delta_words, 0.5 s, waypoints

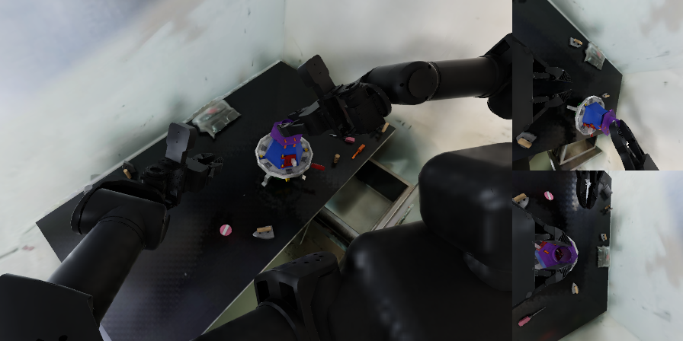R 85 544 510, -52 72 47, 67 -1 75, 40. L -104 602 432, 38 58 72, 88 -1 -47, 17. Camera 767, 1 83 56, 100 -1 0

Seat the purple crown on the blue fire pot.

R down 10 tipaway 0 close 40 L right 0 open 1
